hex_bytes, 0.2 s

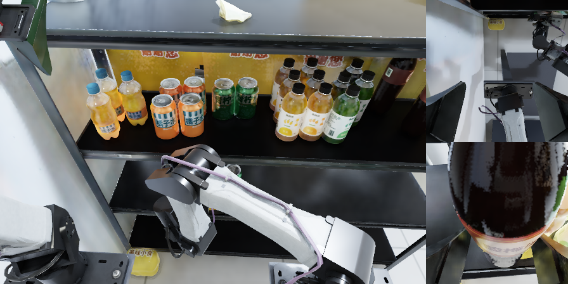R -65 704 474, 15 17 97, 99 2 -16, 72. L -291 182 346, 2 89 46, 100 0 -5, 87. Camera 790, 0 71 71, 100 0 0

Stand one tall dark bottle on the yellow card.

7FA7FF7ED7F081280C1E8800800800800800800000
